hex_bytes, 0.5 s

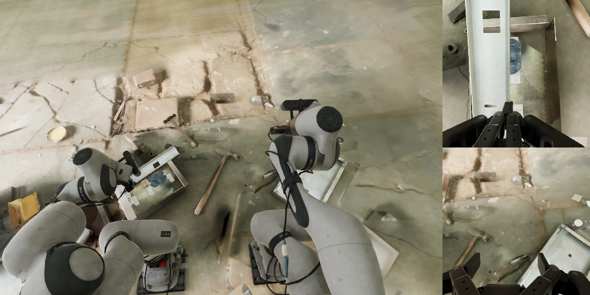R 258 759 549, -4 86 52, 100 2 4, 89. L -416 1005 428, 14 98 14, 56 4 -83, 3. Camera 1173, 0 85 53, 100 0 0

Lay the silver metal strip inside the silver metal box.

8008008008008008000006647387B97D68397AEFFF
